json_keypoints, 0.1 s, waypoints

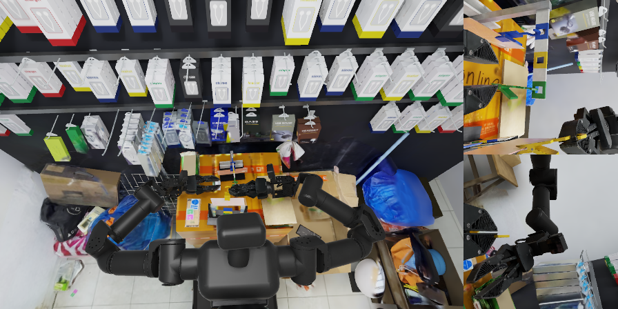R 305 18 250, -2 98 -19, 95 -4 -32, 3. L 379 87 148, 17 -95 -26, -98 -18 0, 30. Camera -81 25 1275, 48 -1 -88, -1 -100 0
{"right": {"points": [307.5, -99.7, 272.8, 294.2, 18.5, 253.5, 316.1, 17.5, 246.1]}, "left": {"points": [358.6, 201.1, 179.1, 354.7, 82.7, 147.8, 404.1, 91.7, 147.9]}}

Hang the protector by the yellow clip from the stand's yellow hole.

{"right": {"points": [308.5, -140.1, 297.0, 303.0, -21.8, 275.1, 322.5, -23.4, 270.7]}, "left": {"points": [358.5, 201.2, 178.8, 354.4, 82.6, 147.7, 404.6, 91.8, 147.8]}}
